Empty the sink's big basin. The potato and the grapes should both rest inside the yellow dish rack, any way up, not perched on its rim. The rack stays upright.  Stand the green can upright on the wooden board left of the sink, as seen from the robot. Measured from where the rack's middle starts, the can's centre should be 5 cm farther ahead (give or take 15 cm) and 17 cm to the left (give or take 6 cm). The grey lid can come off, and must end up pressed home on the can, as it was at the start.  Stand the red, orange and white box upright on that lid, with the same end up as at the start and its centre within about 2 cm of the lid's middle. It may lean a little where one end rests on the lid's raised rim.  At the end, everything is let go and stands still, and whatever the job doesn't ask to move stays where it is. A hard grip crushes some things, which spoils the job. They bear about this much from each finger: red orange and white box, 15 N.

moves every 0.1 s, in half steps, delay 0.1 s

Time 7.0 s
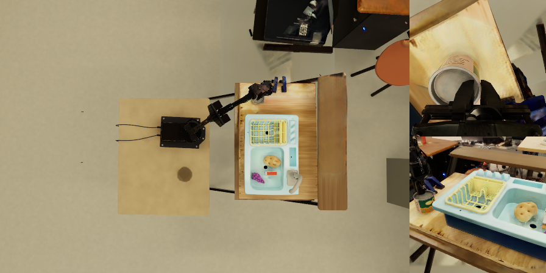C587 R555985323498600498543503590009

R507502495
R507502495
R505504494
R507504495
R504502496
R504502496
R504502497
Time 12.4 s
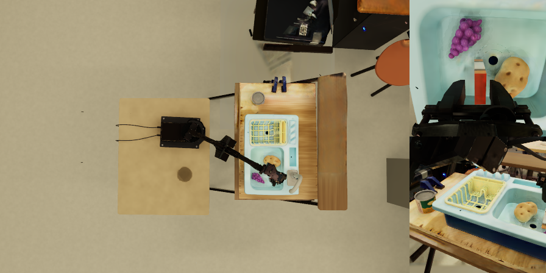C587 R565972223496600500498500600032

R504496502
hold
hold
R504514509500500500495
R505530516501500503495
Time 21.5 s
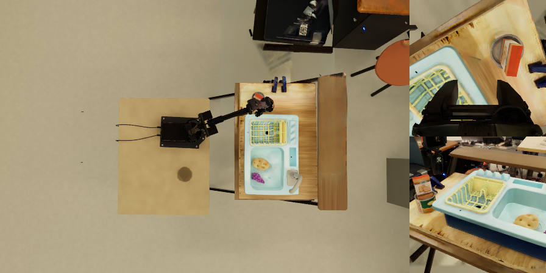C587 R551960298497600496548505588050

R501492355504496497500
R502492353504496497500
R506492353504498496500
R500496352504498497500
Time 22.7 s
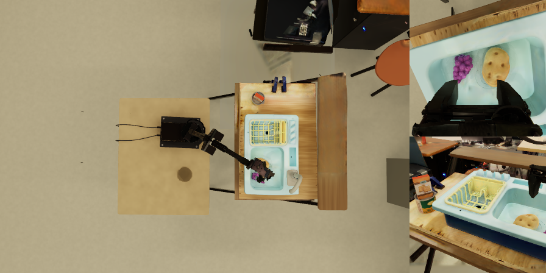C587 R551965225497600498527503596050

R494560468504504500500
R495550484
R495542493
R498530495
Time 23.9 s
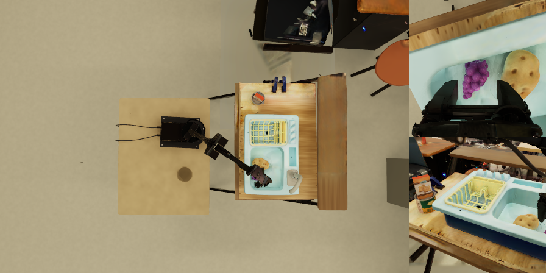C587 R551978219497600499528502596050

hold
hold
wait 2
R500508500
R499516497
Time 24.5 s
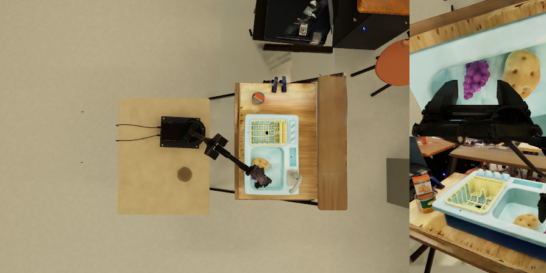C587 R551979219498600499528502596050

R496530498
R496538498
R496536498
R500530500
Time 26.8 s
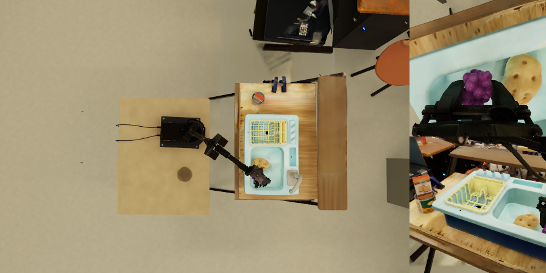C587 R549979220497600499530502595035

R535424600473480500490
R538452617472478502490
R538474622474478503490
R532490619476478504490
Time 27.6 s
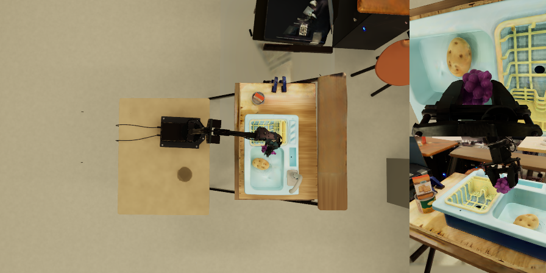C587 R560966254496594465514535592035

R523528574484484505490
R519542561485484504490
R512548539490490502490
R509546527497494501490
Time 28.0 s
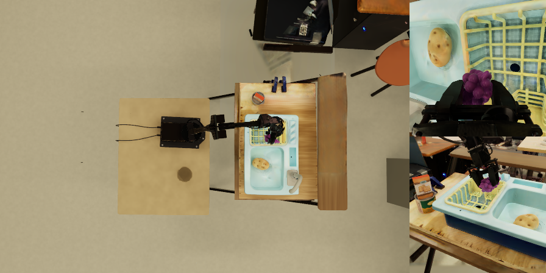C587 R564971265497589455507545589034

R504542515
R503536508
R500530500
R501522494496500498490
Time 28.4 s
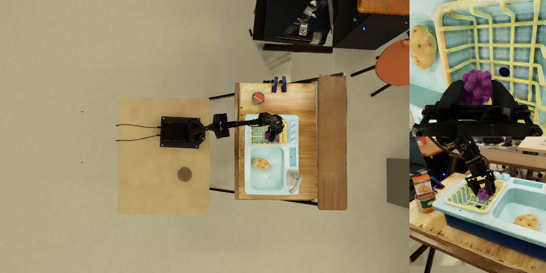C587 R565980267497589455506545589034

R501516494
R502510496
R502504501
hold
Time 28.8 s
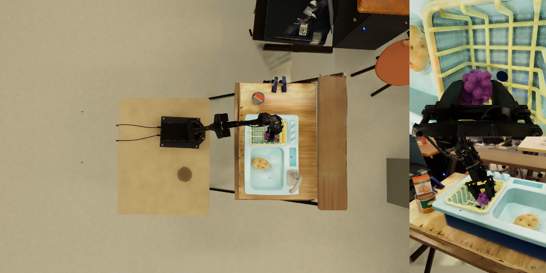C587 R565983267497589455506545589034

hold
hold
hold
R502498501500498500514
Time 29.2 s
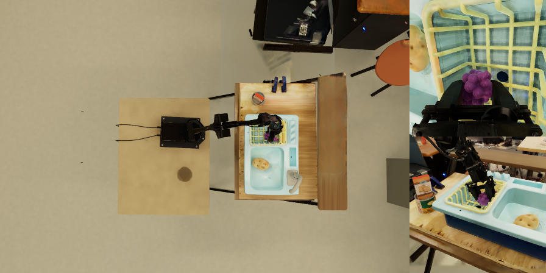C587 R565983267497589454506546589034

R502498501500500500509
R502498501500500500506
hold
hold
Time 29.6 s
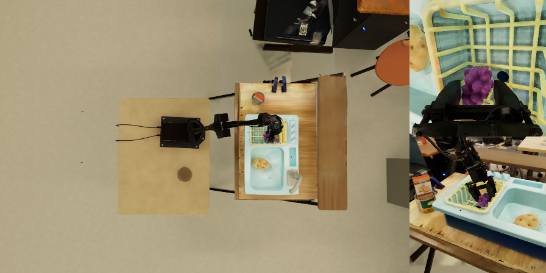C587 R565983267497589454506546589043

hold
R501484503503500499500
R499470506504500500500
R498444504505502498500
R501422498504502496500
R502424465521514490500
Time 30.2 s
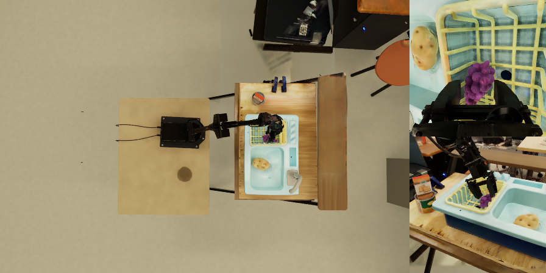C587 R565977267496588453505547588043

R502434429534526486500
R503462392535534484500
R504486377534534486500
R497502385531534491500
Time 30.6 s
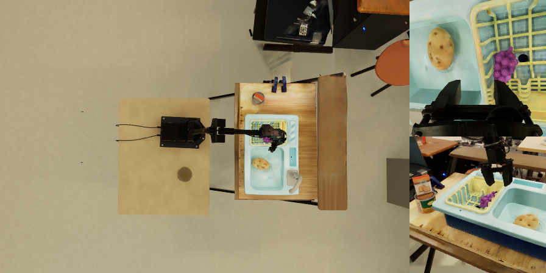C587 R565968255497597474519526595043

R497506394530532493500
R496518409529528496500
R496526422525524499500
R496540442515516501500
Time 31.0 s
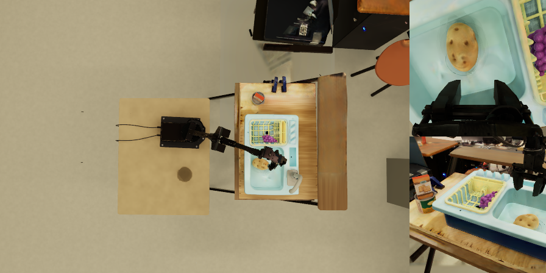C587 R566970238499600494537506593043

R496548458507508499500
R498542477505504498500
R498534490
R497528496
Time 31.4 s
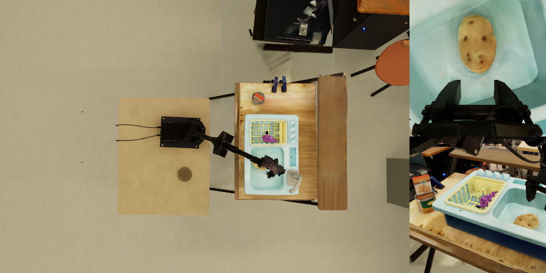C587 R566977230499600498542503591043

R498520499
R498510499
R499504502
hold
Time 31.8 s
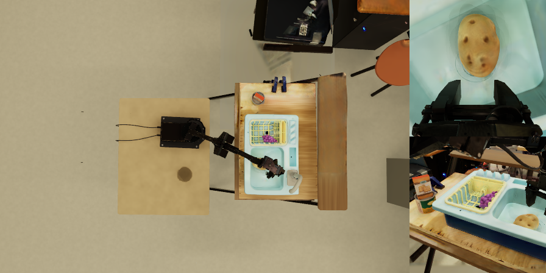C587 R566980230498600498542503591043

hold
hold
hold
hold
hold
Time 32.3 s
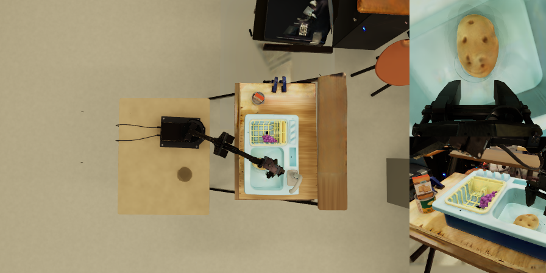C587 R566980230498600499542501591043

hold
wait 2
R500512500500500500508
R498522499500500500508
R495534502499500502505
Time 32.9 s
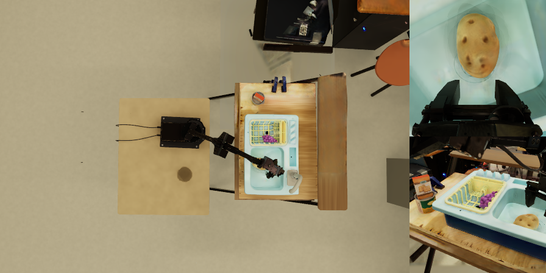C587 R566982230499600499542501591047

R490542502
R483528507500500500500
R475508510
R479496510
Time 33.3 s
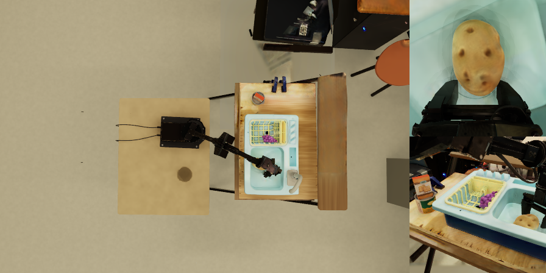C587 R563989231497600500542501591050

R490488506
R495492502
R498492499
R502494501
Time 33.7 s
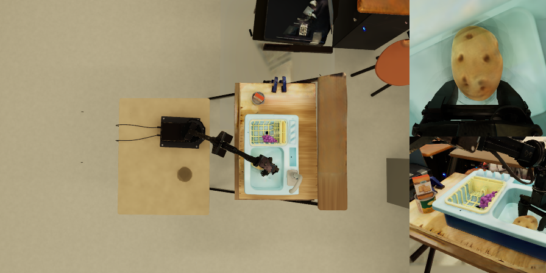C587 R561989232498600500542501591050

R501494498
R501494498
R501494498
R502494501
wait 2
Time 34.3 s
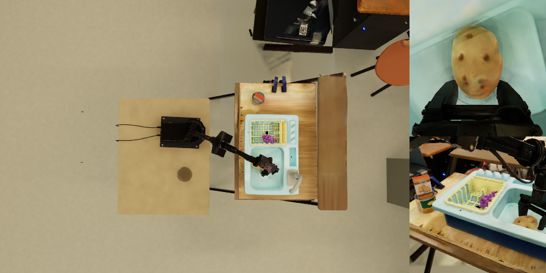C587 R561988232498600499542501591050

R501500498500500500460
R501500498500500500460
R500500500500500500460
R500500500500500500460
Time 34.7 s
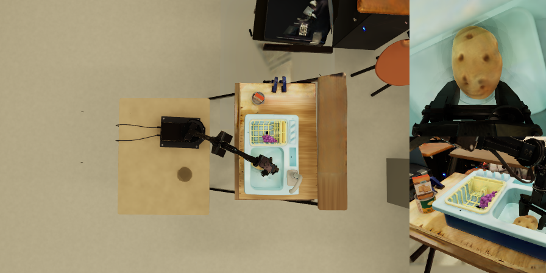C587 R561988232498600499542501591045

R500500500500500500460
R500500500500500500460
R501484498
R502468496
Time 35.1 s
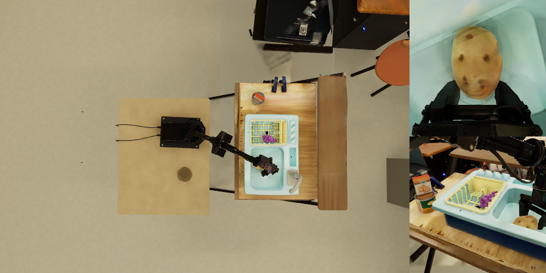C587 R561988232498600500542501591045

R498442495497502501490
R498420490494502499490
R500420504492530503490
R501428516491560504490
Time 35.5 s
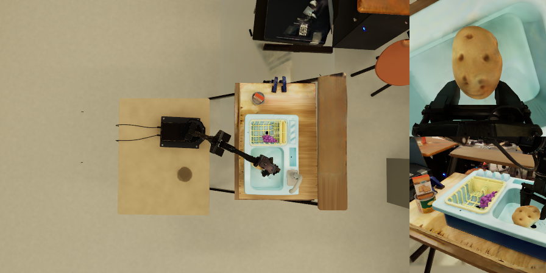C587 R560978232497600500547501588045

R499442529490570506490
R497448541489570508490
R492464552488570510490
R488478559487572512490
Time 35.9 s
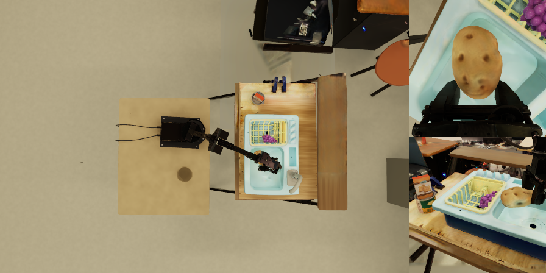C587 R558968237490599498587510549045

R487488563486570511490
R486494564484568510490
R485498566482570509490
R484498564480570508490
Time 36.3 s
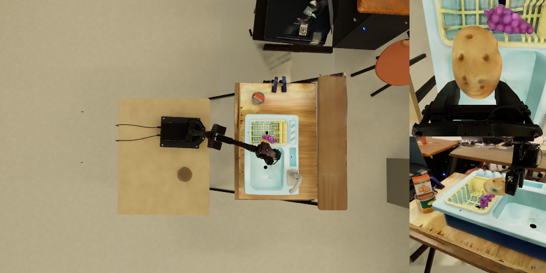C587 R557965248483598496598517491045

R484498564479568507490
R484502564478568509490
R484510564475568510490
R485516562475568510490
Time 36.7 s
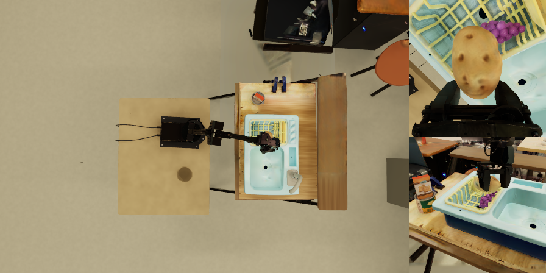C587 R554966259476597494575515436045

R486522564476566508490
R485528566476566508490
R489536557486542506490
R493542546491518504490
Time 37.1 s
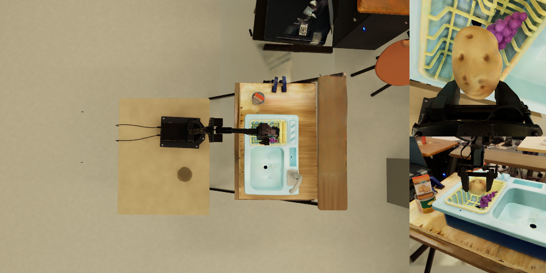C587 R552968268470595492535503406045

R494544530496506503490
R495542524
R496534518
R496530513
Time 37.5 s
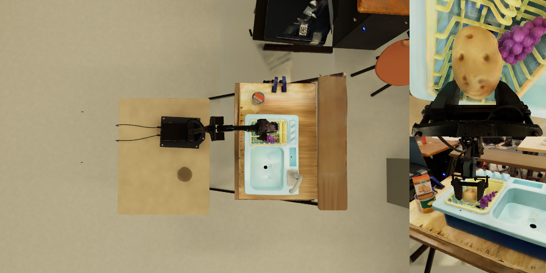C587 R551976273468594491527500404045

R497522510
R498516508
R498512508
R496508507
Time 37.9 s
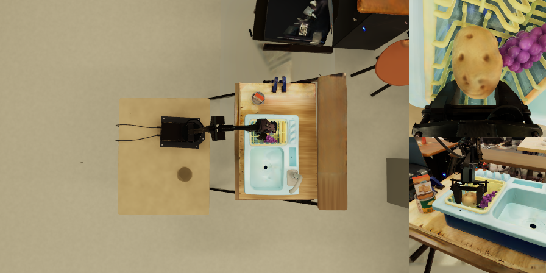C587 R551979274467594491527500404045

R498506508
R498506508
R498506508
R499504506
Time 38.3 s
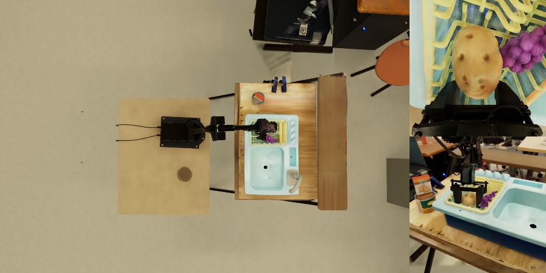C587 R551980274467594491527500404045

R499504506
hold
hold
hold
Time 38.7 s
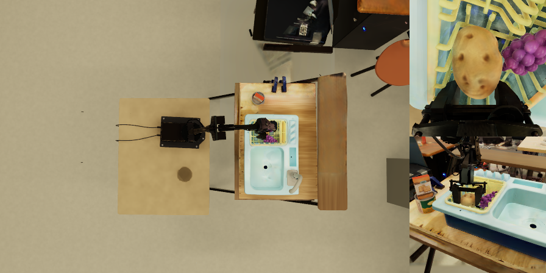C587 R551980275467594491528500404045

R500500500500500500514
R498500499500500500507
R500500500500500500506
hold
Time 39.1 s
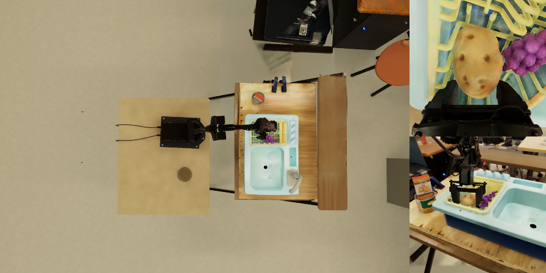C587 R551980275467594491528501404050

hold
hold
hold
hold
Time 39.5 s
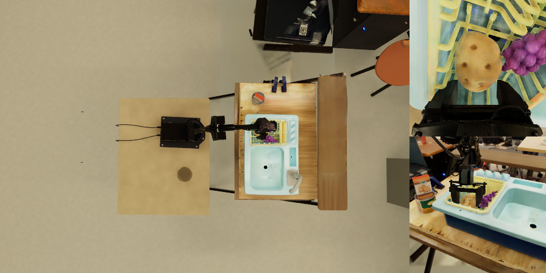C587 R551980275467594491528501404050

R501482498501498498500
R502466496
R499446484496498498500
R498426472496500496500
R493428470496502496500
R491436469496502496500
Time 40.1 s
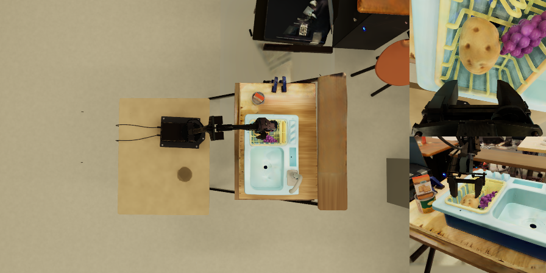C587 R550973275465593491529502404050

R493454470
R496468476
R498480481
R500488487
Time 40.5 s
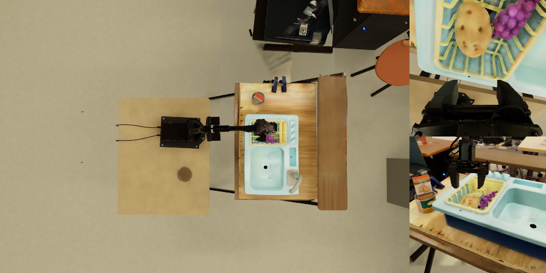C587 R548965272466594491528501404050

R500490487
R500490487
R500490487
R500492487
R500494491
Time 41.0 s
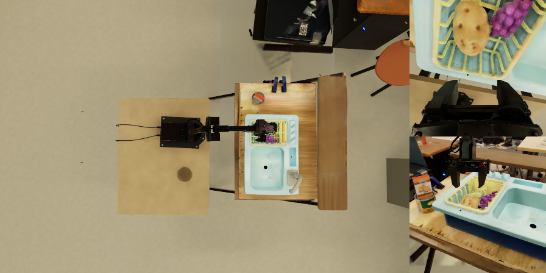C587 R548964271467594490528500404050

R501496494
R499498497
hold
hold
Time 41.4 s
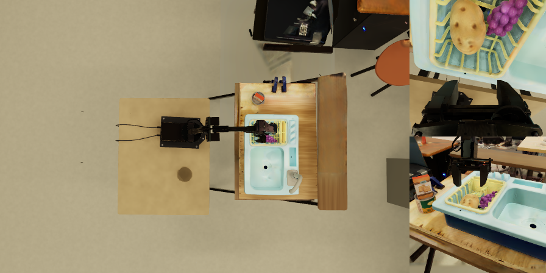C587 R548963270467594490528499404050

hold
hold
hold
hold
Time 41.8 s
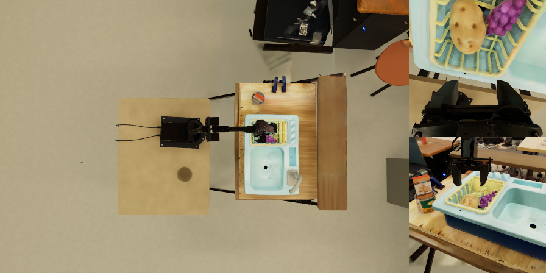C587 R548963270467594490528499404050

hold
hold
hold
hold
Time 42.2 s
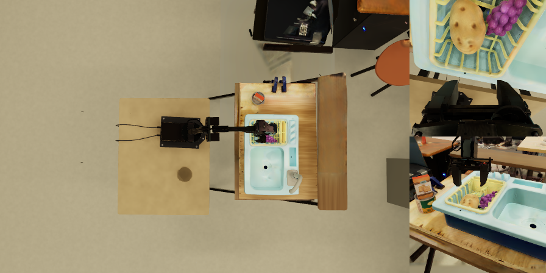C587 R548963270467594490528499404050

hold
hold
hold
hold
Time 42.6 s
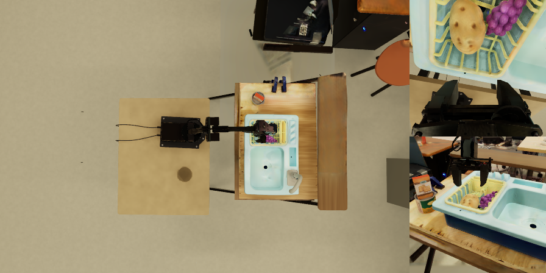C587 R548963270467594490528499404050

done
